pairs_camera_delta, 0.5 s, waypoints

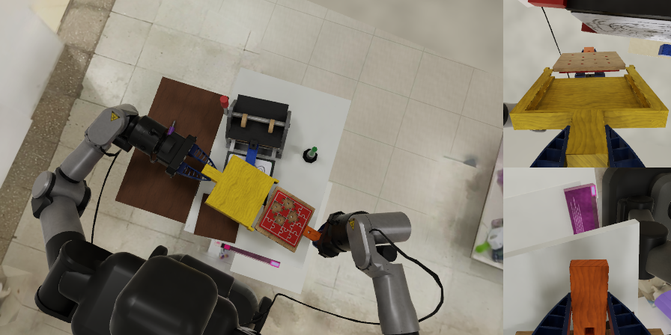R 181 192 1115, -27 24 93, -46 82 -34, 29. L -113 13 1081, 85 52 11, 46 -82 34, 29. Camera 1245, 0 -18 -98

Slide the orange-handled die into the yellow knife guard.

R: position x=-12 y=-8 z=-1 rotation rx=+0.2 ry=+0.2 rz=-0.3 grip=-29 | L: position x=+13 y=+7 z=+2 rotation rx=+0.1 ry=+0.0 rz=+0.1 grip=-29
